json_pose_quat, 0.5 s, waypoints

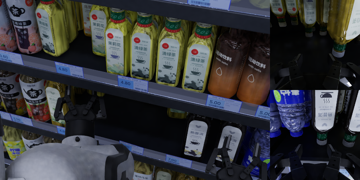R 424 -391 152, 97 -6 25, 6 100 1, 56. L 477 51 162, 91 34 25, -36 93 3, 56. Camera -116 -291 809, 68 21 -70, 30 -95 0
{"right": {"position": [0.424, -0.391, 0.152], "rotation": [0.789, 0.022, 0.613, -0.020], "gripper": 0.056}, "left": {"position": [0.477, 0.051, 0.162], "rotation": [0.777, -0.101, 0.603, 0.152], "gripper": 0.056}}

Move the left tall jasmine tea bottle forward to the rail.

{"right": {"position": [0.419, -0.418, 0.154], "rotation": [0.787, 0.019, 0.616, -0.027]}, "left": {"position": [0.567, 0.048, 0.158], "rotation": [0.792, -0.148, 0.541, 0.243]}}
